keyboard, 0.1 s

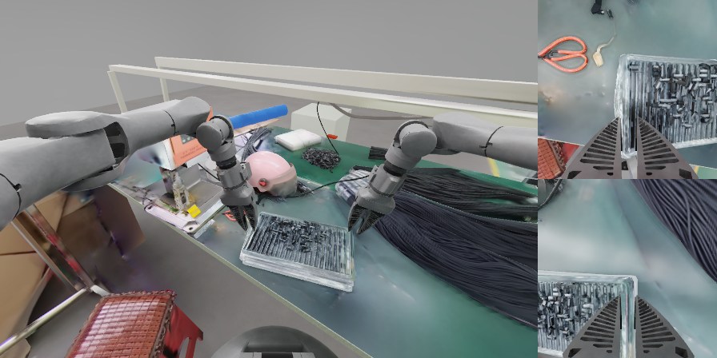R 285 526 512, -19 98 7, 94 20 -28, 22. L -64 528 523, 21 98 -3, 94 -21 -27, 23. Base. Camera 617, 0 54 84, 100 0 0

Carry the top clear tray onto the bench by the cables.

R> a1 f1 s1 x1 L> d3 r2 s1 x1
